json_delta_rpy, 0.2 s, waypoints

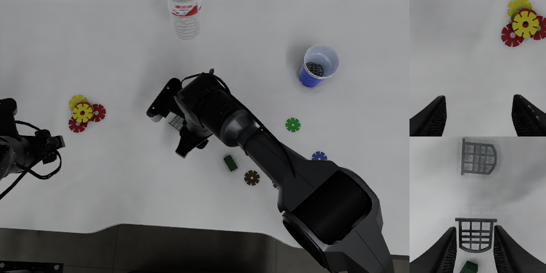R 320 0 53, 2 1 -100, 87 -49 1, 30. L 240 295 143, 23 10 -97, 36 -93 -1, 57. Camera 104 -22 874, 24 2 -97, 7 -100 0

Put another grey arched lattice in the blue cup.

{"right": {"position": {"x": 51.9, "y": -57.9, "z": 39.8}, "rotation": {"roll": 2.6, "pitch": -2.0, "yaw": -14.0}, "grip": 0.18}, "left": {"position": {"x": -0.1, "y": 0.0, "z": 0.1}, "rotation": {"roll": 0.0, "pitch": -0.1, "yaw": -0.1}}}
